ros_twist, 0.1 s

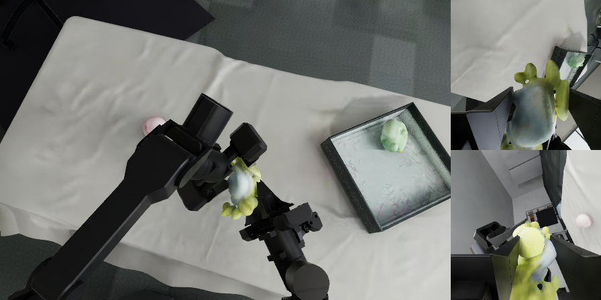R 416 -26 222, 78 62 10, -15 33 -93, 36. L 438 13 221, 23 -49 -84, 67 -55 50, 61. Camera 269 -3 844, 32 8 -94, 25 -97 0

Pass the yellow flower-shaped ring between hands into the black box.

right_twist: {linear: {x: 0.000, y: 0.000, z: 0.000}, angular: {x: 0.00, y: 0.00, z: 0.00}}
right_gripper: {position: 0.000}
left_twist: {linear: {x: 0.000, y: 0.000, z: 0.000}, angular: {x: 0.00, y: 0.00, z: 0.00}}
left_gripper: {position: 0.086}
